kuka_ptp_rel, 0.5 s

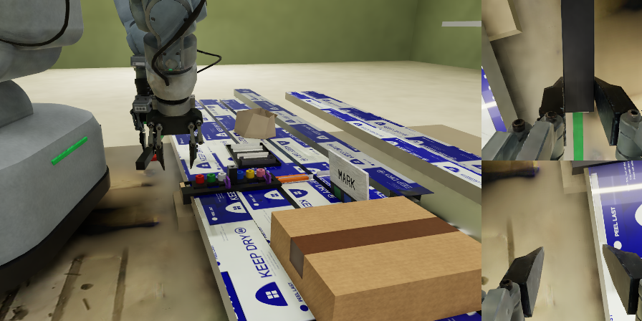R joints 27 48 -109 115 47 -23 -13, 265 -77 206, -7 36 -93, 99 17 0, 48. L joints 53 -14 43 -120 -3 30 25, 138 228 132, -1 -25 -97, -100 0 1, 22. Camera 379 -722 448, 1 94 -34, 100 -1 0

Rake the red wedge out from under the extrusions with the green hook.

R: GRIP(47.7)
L: PTP_REL {A1 -8.02, A2 -10.18, A3 10.72, A4 -0.97, A5 -14.11, A6 11.96, A7 -15.62}
L: GRIP(0.0)
